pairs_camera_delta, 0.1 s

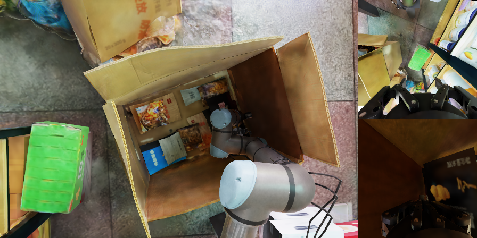R 310 -8 1240, 50 -2 87, -84 23 49, 0. L -375 422 512, -25 -43 87, -93 36 -9, 87. Camera 1352, 8 2 -100

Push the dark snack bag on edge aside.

R: position x=-4 y=+1 z=+11 rotation rx=-0.3 ry=-1.5 rz=+0.0 grip=-1
